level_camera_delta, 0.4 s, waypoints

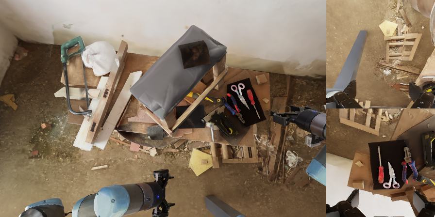R 479 774 205, -17 85 50, -97 -5 -25, 88. L 29 772 -100, 53 84 -1, 1 0 100, 87. Camera 977, 0 96 27, 100 0 0

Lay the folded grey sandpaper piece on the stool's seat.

R500501500500500500499 L474575628502498489501
